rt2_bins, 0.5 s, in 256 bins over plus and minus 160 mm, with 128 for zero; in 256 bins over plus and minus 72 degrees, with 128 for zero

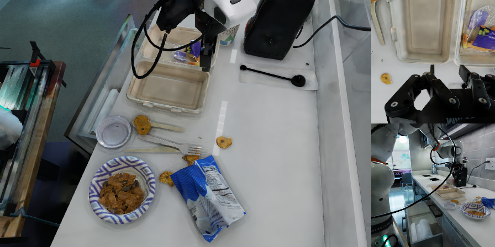R 666 100 107, 2 1 -100, 25 97 1, 50. Camera 587 -308 539, 2 45 -89, 100 -5 -1

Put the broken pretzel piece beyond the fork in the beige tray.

0 147 32 124 128 128 136 106
